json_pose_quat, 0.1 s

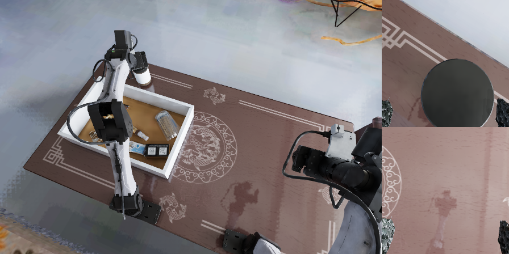R 273 -272 314, 48 0 -88, 1 -100 1, 94. L 579 461 154, 57 30 -76, 52 -85 5, 89. Camera 41 12 828, 40 13 -91, 30 -95 0
{"right": {"position": [0.273, -0.272, 0.314], "rotation": [0.004, 0.969, 0.005, 0.247], "gripper": 0.094}, "left": {"position": [0.579, 0.461, 0.154], "rotation": [0.068, -0.901, -0.262, -0.338], "gripper": 0.089}}

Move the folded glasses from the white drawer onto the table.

{"left": {"position": [0.516, 0.468, 0.198], "rotation": [0.089, -0.828, -0.456, -0.314], "gripper": 0.079}}
